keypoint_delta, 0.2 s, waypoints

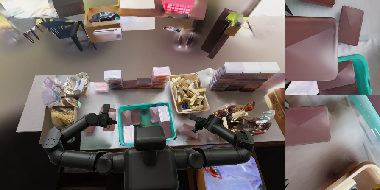R 466 1319 365, -16 97 19, 50 -8 86, 107. L -285 1198 356, 1 98 20, 100 0 -6, 90. Camera 1436, -1 89 46, 100 1 0

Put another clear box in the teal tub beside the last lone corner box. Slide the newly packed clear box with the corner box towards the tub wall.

R505516472510494473481512479 L500500500483500501515500500
